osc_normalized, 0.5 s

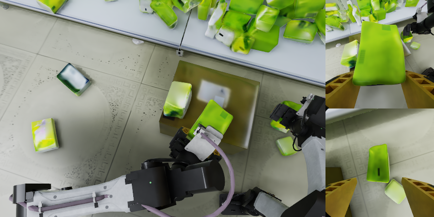R 290 -469 109, 43 -28 -86, -55 -84 0, 94. L 176 -107 286, 66 -42 -63, -57 -82 -4, 69. Camera 64 -10 891, 32 1 -95, 1 -100 0

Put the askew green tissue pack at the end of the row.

[0.025, 0.009, -0.095, -0.075, -0.099, 0.003, -1.00, 0.169, -0.100, -0.289, 0.045, 0.092, 0.258, 0.37]
